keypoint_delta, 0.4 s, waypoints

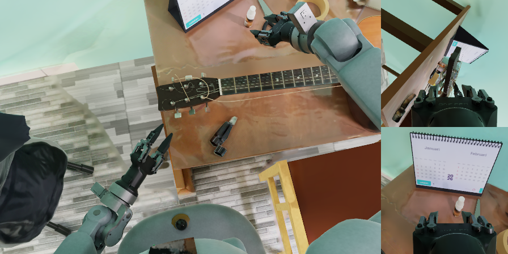R 183 1112 502, -42 77 49, 72 -5 69, 50. L -67 1167 222, 54 5 84, -42 -85 33, 50. Camera 1245, 0 98 20, 100 0 0

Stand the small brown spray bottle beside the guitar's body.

R504507514497495508512498506 L500500500498496501502504498
